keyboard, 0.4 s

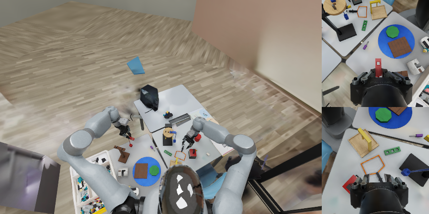R 217 1190 542, -27 95 -18, -66 -4 75, 45. L -231 1050 552, 28 96 -8, -36 3 -93, 18. Camera 1292, 1 77 64, 100 -1 0

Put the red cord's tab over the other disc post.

R> a4 r5 s3 k1 e8 j2 L> d45 r2 w15 q1 x18
